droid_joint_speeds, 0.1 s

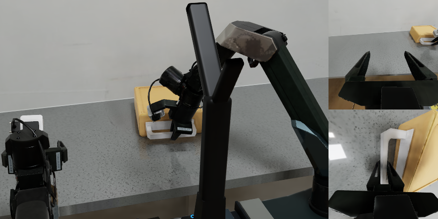R joints 41 124 -73 9 -8 -48, 353 -48 36, 36 22 -91, 93 -11 35, 15. L joints 0 2 0 0 -2 4, 130 327 183, 99 -3 -12, -3 -100 -6, 89. Camera -750 273 695, 86 -23 -45, -26 -97 0

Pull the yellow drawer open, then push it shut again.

[0.01, 0.00, 0.00, 0.04, 0.03, 0.02, 1.00, 0.00, 0.00, 0.00, 0.00, 0.00, 0.00, 0.00]
